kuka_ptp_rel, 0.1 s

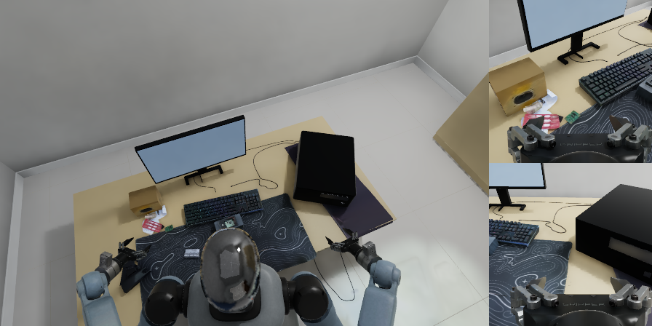R joints -108 62 84 114 25 -24 -56, 300 -439 235, 74 34 -59, 40 -91 -2, 95. L joints 106 -62 -84 -113 -22 26 58, 296 456 221, 73 -30 -61, -37 -93 2, 96. Camera -114 -42 1486, 55 1 -84, -3 -100 -2

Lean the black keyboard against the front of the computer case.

R: PTP_REL {A1 1.70, A2 -3.18, A3 -3.27, A4 0.09, A5 -1.83, A6 -0.14, A7 1.04}
R: GRIP(61.6)
L: PTP_REL {A1 -1.19, A2 3.04, A3 2.14, A4 1.17, A5 1.04, A6 -0.39, A7 0.28}
L: GRIP(61.8)
